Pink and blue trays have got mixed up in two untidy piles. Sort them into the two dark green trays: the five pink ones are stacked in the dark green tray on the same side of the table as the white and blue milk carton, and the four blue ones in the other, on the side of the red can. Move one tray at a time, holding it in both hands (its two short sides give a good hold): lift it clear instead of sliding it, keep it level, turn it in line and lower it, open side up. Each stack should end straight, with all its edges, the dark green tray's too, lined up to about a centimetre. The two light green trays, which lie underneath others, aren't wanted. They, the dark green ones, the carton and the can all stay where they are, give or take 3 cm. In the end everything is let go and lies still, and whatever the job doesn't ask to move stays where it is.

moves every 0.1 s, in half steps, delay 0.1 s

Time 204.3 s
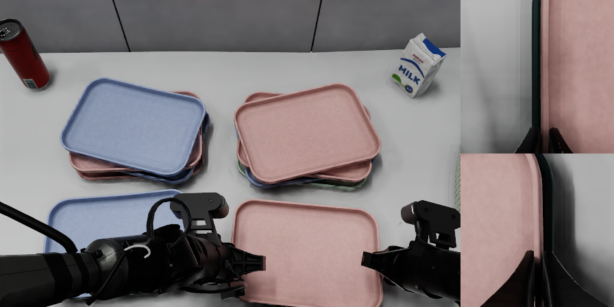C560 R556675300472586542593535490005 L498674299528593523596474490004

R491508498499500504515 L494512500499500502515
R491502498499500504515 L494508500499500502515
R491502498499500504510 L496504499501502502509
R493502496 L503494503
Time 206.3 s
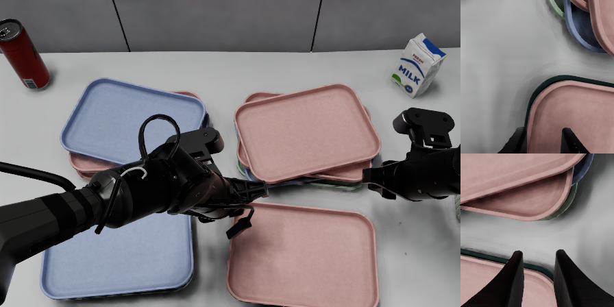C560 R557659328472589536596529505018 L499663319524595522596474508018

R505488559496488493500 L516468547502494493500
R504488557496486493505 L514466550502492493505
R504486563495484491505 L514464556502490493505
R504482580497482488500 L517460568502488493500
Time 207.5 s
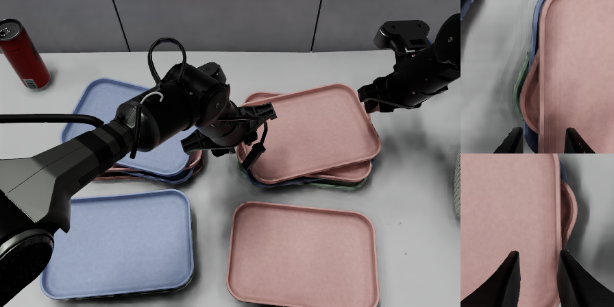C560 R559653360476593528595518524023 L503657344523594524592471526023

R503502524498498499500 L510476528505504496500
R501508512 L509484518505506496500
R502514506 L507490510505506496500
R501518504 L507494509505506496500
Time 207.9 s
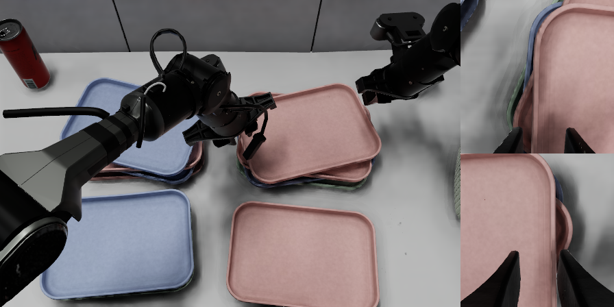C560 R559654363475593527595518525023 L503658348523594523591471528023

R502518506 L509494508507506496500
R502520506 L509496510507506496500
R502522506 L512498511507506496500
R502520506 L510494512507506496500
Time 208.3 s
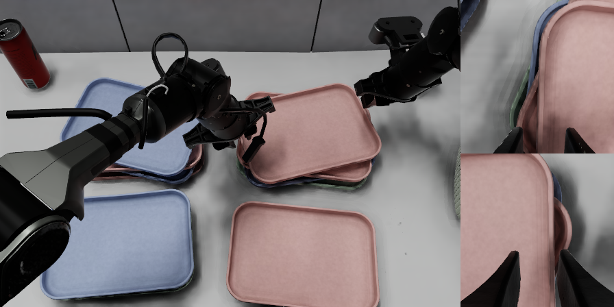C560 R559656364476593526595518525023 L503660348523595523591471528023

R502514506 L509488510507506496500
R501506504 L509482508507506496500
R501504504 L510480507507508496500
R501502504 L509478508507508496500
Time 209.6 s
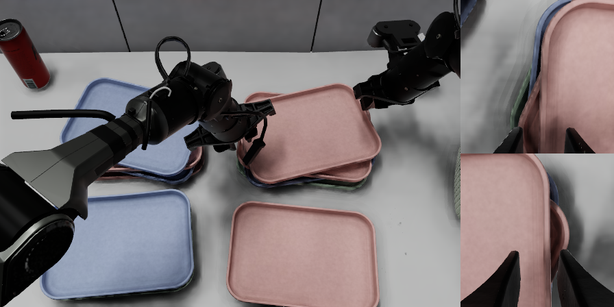C560 R560658364476593527595517525023 L503662348523595522592471528023

L509478510509506495500
L509478510507506496500
L509474510507506496500
L509474510509506495500
L509474510509506495500
L509474510509506495500
L509474510507506496500
L507474510507506496500
L509474510507506496500
L509474510507506496500
L509474510507506496500
L509474508507506496500
R501514502502500499509 L511486509507506496508
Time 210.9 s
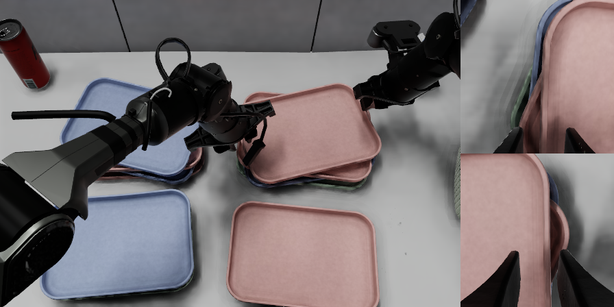C560 R560658364476593527595517525023 L503663348523595523592471528023

R501524502502500499509 L510500507507504496508
R499528502500498500505 L511506509507502496505
R499522502 L510508507505502496500
R499518502 L508508506
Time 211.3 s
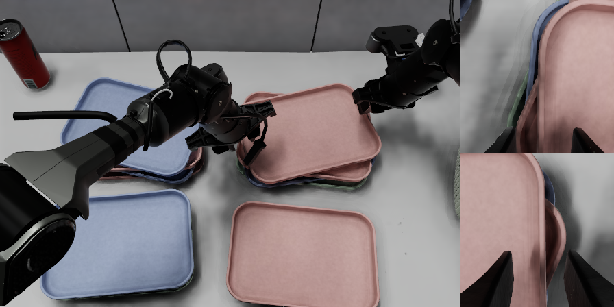C560 R560662364477593527595516526031 L503664349524594524592470527031

R496518501 L507506504
R496520501 L508506506505502496500
R498520501 L508506506505502496500
R498520501 L508508506
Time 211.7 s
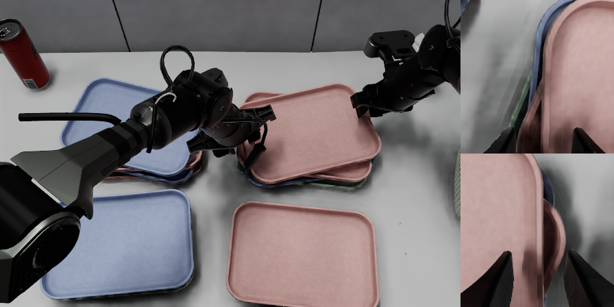C560 R560664364477593527595516526031 L504667349524594524592470527031

R496514501 L508502506
R498508501 L507496504
R498502501 L507490504
L507490504
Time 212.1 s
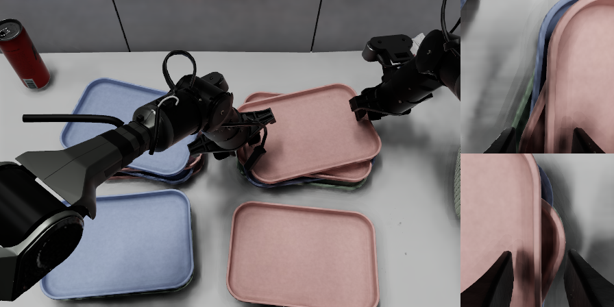C560 R560666364477593527595516527031 L504669349524594524592470527031

L507488504
L507488504
L507488504
L507488504
L507488504
L507488504
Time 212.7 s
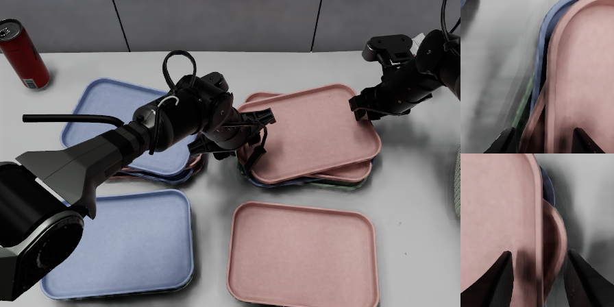C560 R560666364476593527595517526031 L504669349524594524592470527031

L507488504
L507490504
L505490503
L504492501
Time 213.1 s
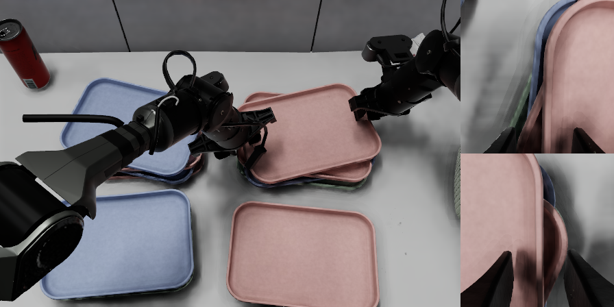C560 R560666364476593527595517526031 L504669350524594525591469527031

L504492501
L504492501
L504492499
L504492499
L504492499
L504492501
L504492501
L504492499
L504492499
L504494499
L504492499
L504492499
R500502500 L504494499
R498504501 L503494497
R500504500500500500494 L503494497502502499494
R498504501500500500494 L503494497502502499494
R498502501502500499489 L504492499502502499489
R498502501502500499489 L504492499502502499489
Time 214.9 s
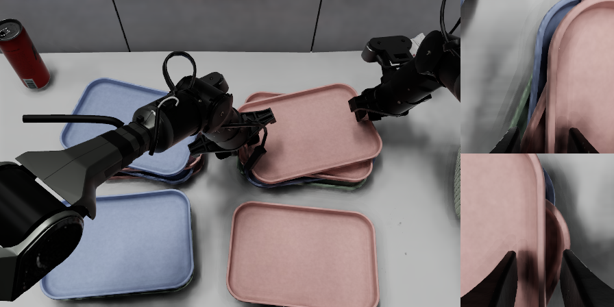C560 R560667364476593526595517526024 L504669350524594525591469527024

R498500501502500499489 L504492499502502499489
R498500501500500500491 L504492499502502499491
R498500499500500500492 L504492499502502499492
R498500499500500500494 L501494498500502500494
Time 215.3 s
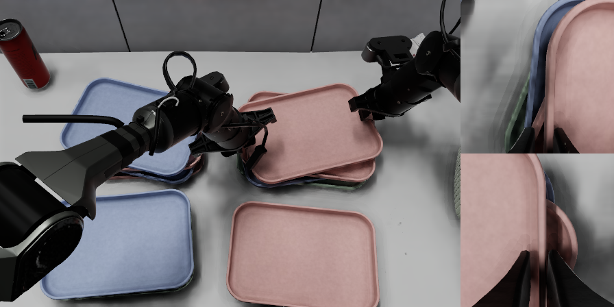C560 R560667364476593527595517526008 L504669350525594525591469527008

R498500501500500500495 L499496498500502500495
R498500499500500500495 L499496498500500500495
L500496500
L500496500499498498504
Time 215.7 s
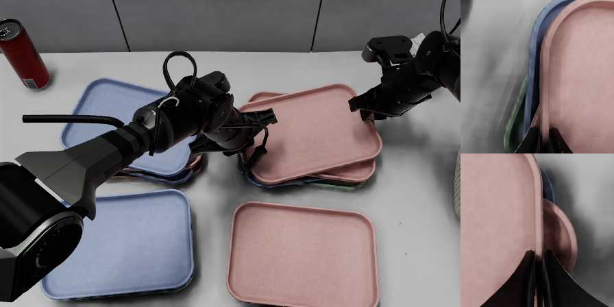C560 R560667364476593527595517526005 L504668350525594525592469525004

R498480499500500500504 L499476498
R498460499 L499454498
R498446486 L499440488
R497436476502502499500 L498432480500500500500
R498452451501506498500 L496450464501504498500
R498474428501510498500 L495472447499508498500
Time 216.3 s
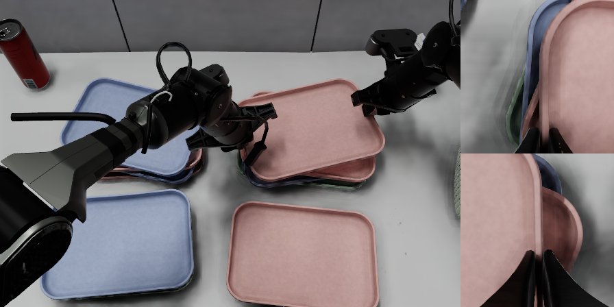C560 R559661362475593526595518525005 L504662347525594525592470524004

R498492421501512498500 L494488443499510498500
R500498421501514498500 L493496448499512498500
R498496421503516497500 L492496452502514499500
R499496417503518497500 L492494452504516499500
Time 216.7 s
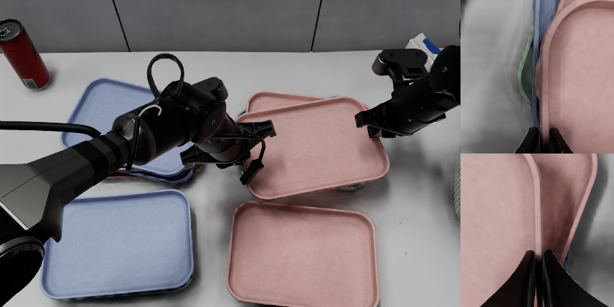C560 R559659349477594526597518518005 L503660338526594522594470519005

R500496444505512496500 L495494468503510497500
R500496442503514497500 L495494468503512497500
R500498434503516497500 L496494466503514497500
R500498419504520499500 L494496456501516498500
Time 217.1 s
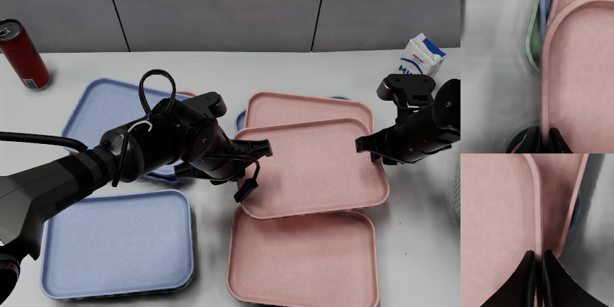C560 R558659337480594528598518511005 L501661331527594520595470511004

R500498442504514499500 L497494470501512498500
R500498442503514497500 L497496470501512498500
R498498436503514497500 L498496465501512498500
R498500421503518497500 L497496455501516498500
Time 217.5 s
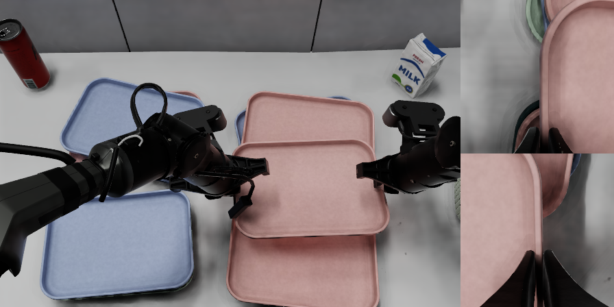C560 R557659324483594530598518501005 L500661323529594517595470501004

R500500442503512497500 L498496465501512498500
R499500440503512497500 L498496463501510498500
R498500434504512499500 L500496456501510498500
R497500424504512499500 L498496449501510498500
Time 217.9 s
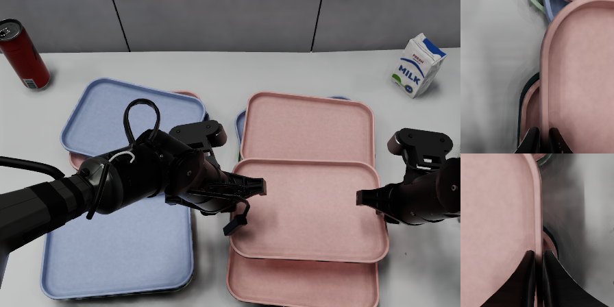C560 R557660314485594531598517494005 L499661317531594515595470495004

R500500442503508497500 L499496461501508498500
R499506454503506497500 L498502465
R499510461 L499506469
R500514463 L501510466
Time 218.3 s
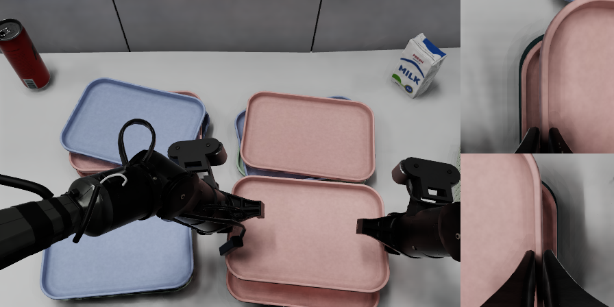C560 R556660304487594532598517489005 L499662310531594514595470490004

R502510472 L502506477501500498500
R504514484 L502508487
R503516495 L503512497
R503518497 L502514499
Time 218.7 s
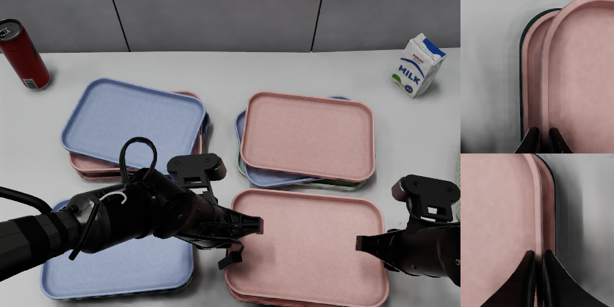C560 R555662300488594533598517489005 L498664306532594514595469490004

R504520499 L502516499
R503524497 L502518499
R503524497 L502520499
R503522497 L502518499
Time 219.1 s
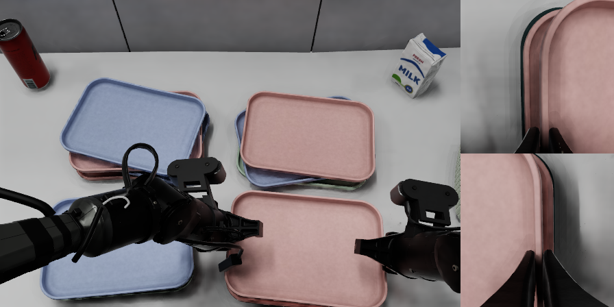C560 R556665300488593534598517489005 L498666306532593515594469489004

R503518497 L501512498
R501512498 L501508498
R501510496 L501504498
R503508495
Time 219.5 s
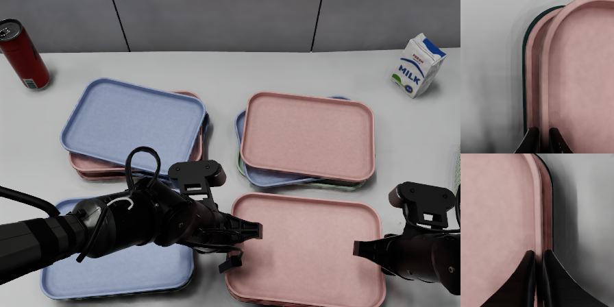C560 R556666300488593534598517489005 L498668306532593515594469489004

R503508497
R503506497
R503506497
R503506497
R503506497
R503506497
R501506498
R502504499
hold
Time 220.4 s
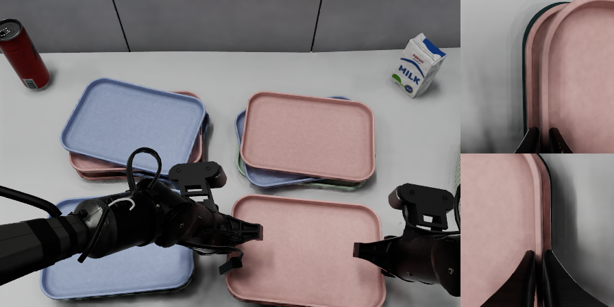C560 R556667299488593534598517489005 L499668306532594514594469489005

hold
R503514503 L500508506
R506524507 L501520510
R506528507 L501524510
R506528507 L501524510
R504522505 L498518509
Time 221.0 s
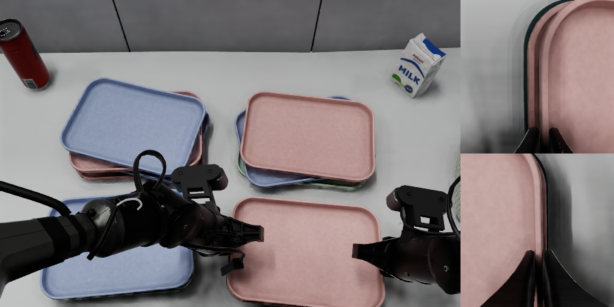C560 R556670300488594533598516489005 L499672306532594514595469490005

R503516503 L498512507
R503510503500502500515 L498506507502502499515
R502506501500502500515 L498502507502502499515
R502504499500502500510 L495502506501502502509
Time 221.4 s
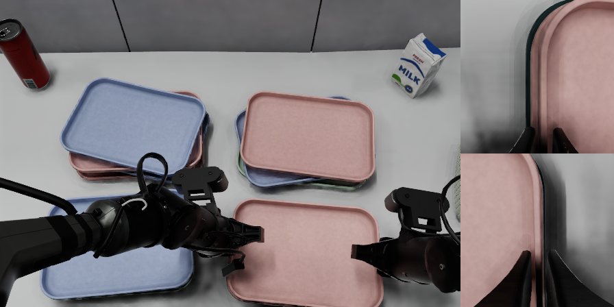C560 R557672301489593534598516489013 L499673306533593514594468491014

L495502506
L495502506
L493502506
R500480500 L493482506
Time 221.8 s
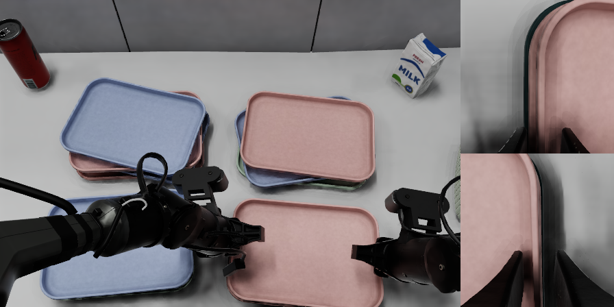C560 R557673301489593534598516489018 L500673306533593514594468491018

R500460500 L493462504
R500442508 L495446512
R501432518 L495436520
R505446546 L497450540505504503500
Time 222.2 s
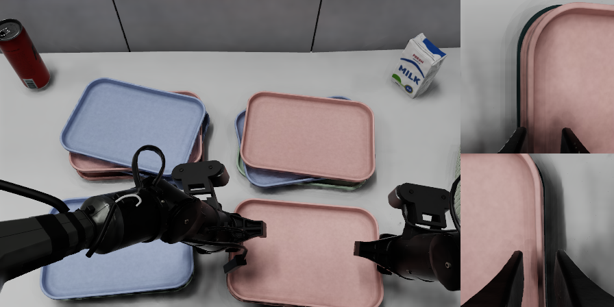C560 R557668301489594533598516489018 L500668307533593513594468491018

R507460569499500502500 L496466557507504504500
R507474567 L495480556507504504500
R505482567497500505500 L495490556506504507500
R506486571495500506500 L495496554507506509500
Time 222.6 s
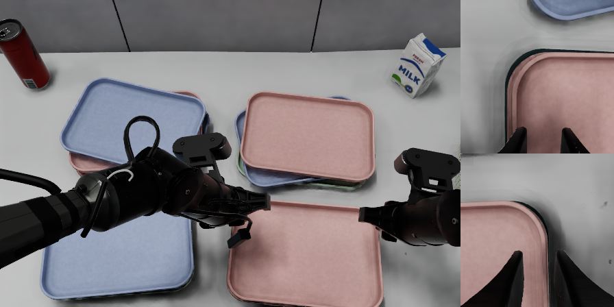C560 R558662311489593534598516488018 L502661315534592516594466492018

R506486577495502506500 L493496556507506509500
R507484581495500506500 L495496562509506510500
R505484584495500506500 L495494568509506510500
R506484579495500506500 L494496566509506510500
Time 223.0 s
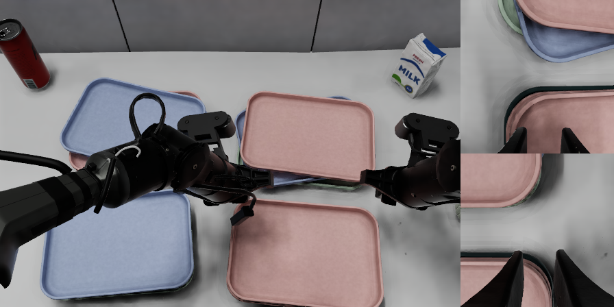C560 R560661324487594533597518486018 L503660323533592519594468490018

R506482577495502506505 L494494574509506510505
R506482577495502506505 L495494583509506510505
R504482572495500506500 L494494581509506510500
R505482574496500507500 L495492583509506510500
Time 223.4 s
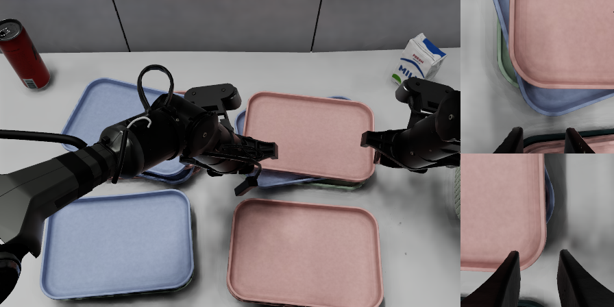C560 R562659338486594531597520484023 L504658335532592523595470488023

R504482572497500505500 L494494581507506509500
R503482568497500505500 L494494574507506509500
R500486544 L490498551504506507500
R501494533 L489506543502506508500
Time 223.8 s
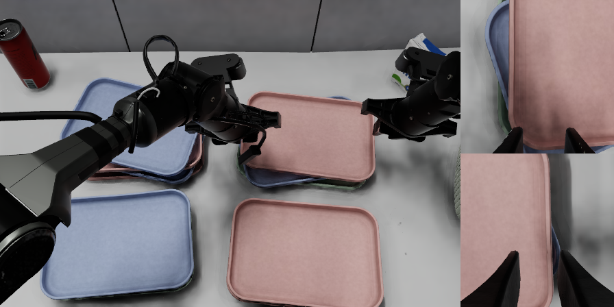C560 R563657350484594530596522484023 L506656348531591526595471487023

R501498531 L491512540502506508500
R501500533 L492514538502504508500
R500496521 L489512526502504508500
R498502509 L488516516502504506500
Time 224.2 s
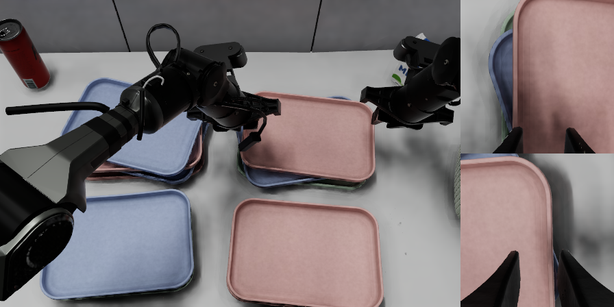C560 R563659356484594530596522483023 L506657354531591527595472486023

R499506502 L486518510502504506500
R497510503 L486522508502504506500
R497510503 L488524510502504506500
R497512505 L488526510502504506500
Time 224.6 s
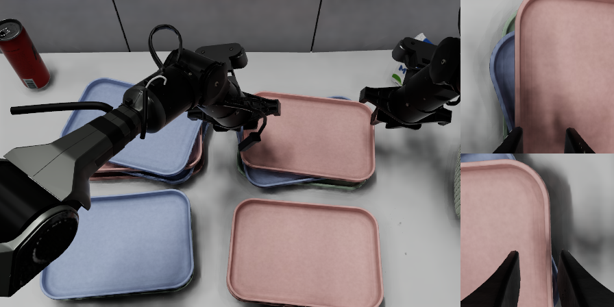C560 R564660356484594529596522483023 L506659354530592526595473486023

R497512503 L488526510504504505500
R497510503 L488522510504504505500
R497502503 L488516508
R496498501 L488510508
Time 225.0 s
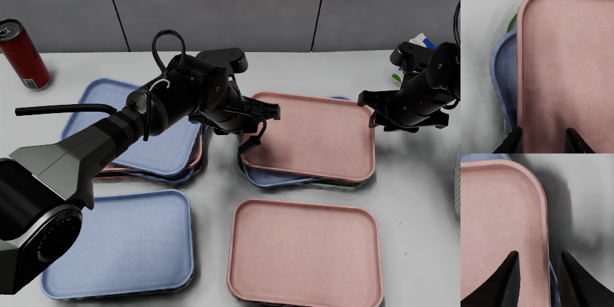C560 R564663356484594529596522483023 L506662354530592526595473485023

R496496501 L488508508
R496494501 L488508508
R496494501 L488508508
R496494501 L488508508
R496494501 L488508508
R496494501 L488508508
R497494503 L491506505
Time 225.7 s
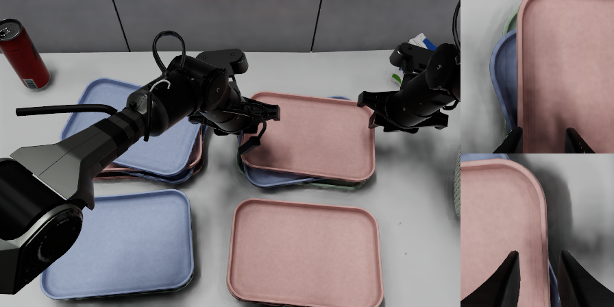C560 R564663356484594529596522483023 L506662354530592526595474485023

R499494502 L493504504
R499494502 L497502503
R499494502
R499494502
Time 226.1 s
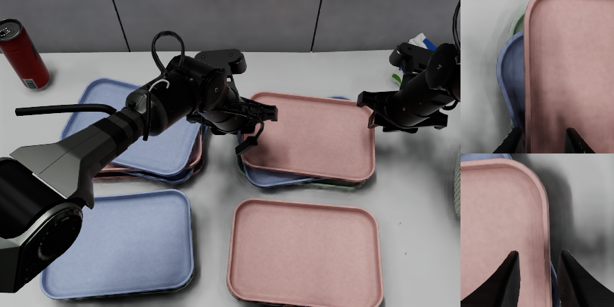C560 R563663356483594529596522483023 L505663355529592526595475484023

R499494502
R499494502
R499494502
R499496502
R501496502
R501496502
R501496502
R501496502
R501496502
R501496502
R501496502
R501496502
R501514504500498500500 L498518499500498500500
R500532506500496500500 L497536497500496500500
R500544506 L497548497
R499550504 L497554497
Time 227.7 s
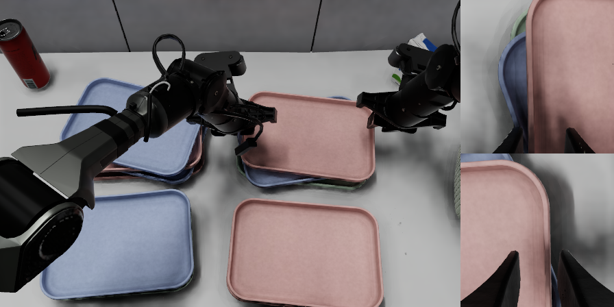C560 R563665357482594529596523485023 L505665355528592527596475484023

R500544500 L498544499
R501538496 L499532498
R501526496498500501494 L499518498498496499494
R501518496498500501494 L499510498498496499494
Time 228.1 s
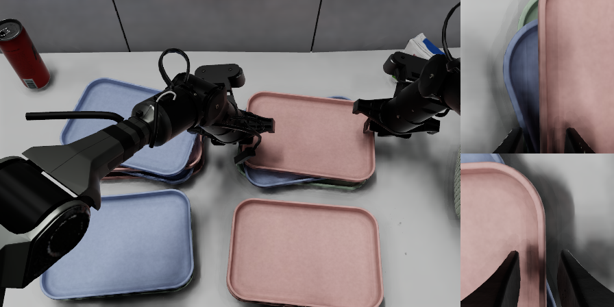C560 R563670358482594529596523485022 L504671355528592527596476484022

R501514496498500501489 L499506498498498499489
R500512494498500501491 L499504498499498498491
R500512494498500501492 L499504498499498498492
R500512494498500499495 L499504498498498499495
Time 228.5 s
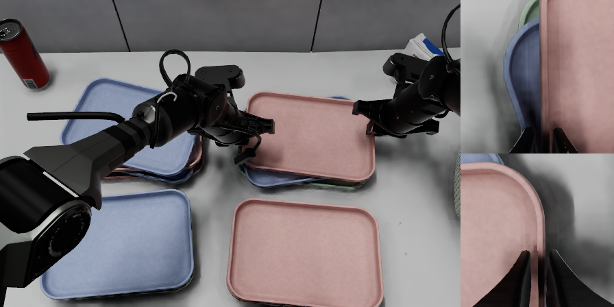C560 R563671358482594530596523486008 L504672355528592527596476484007

R500512494498500499495 L499504496498498499495
R500512494 L501504496498498499495
R500512494 L501504496
R500512494 L501504496498498499504
R500492494498500499504 L501486496
R500474494 L500466494
R497456484 L498450486
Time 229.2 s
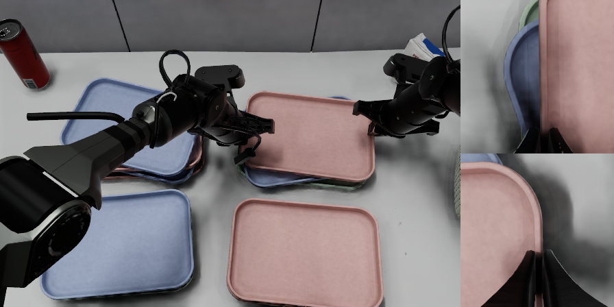C560 R563671358482594530596524485004 L504672355528592527596476484005

R498440478 L498434478
R495450454 L495446454
R492468429 L492466427
R492488429 L494484427
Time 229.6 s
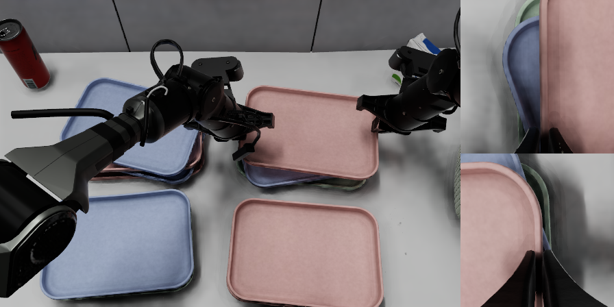C560 R562663354481594530596524485004 L504664351528592527596475484005

R492496429498498499500 L493492425499494498500
R492496427 L492492423
R490496422502496499500 L491492417
R491496417 L492492415
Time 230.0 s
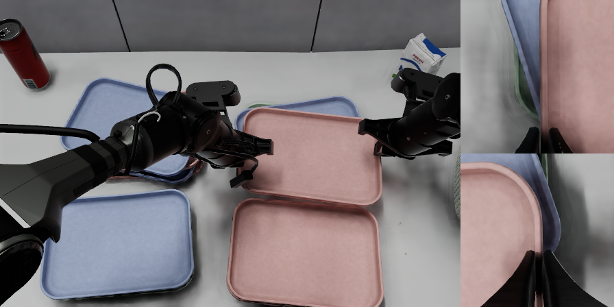C560 R561662341481594528596523485004 L502663338528593526596475486005

R489498418 L492494413502494499500
R489496418500496500500 L490494413
R489498418 L490494413
R488498416 L489496412
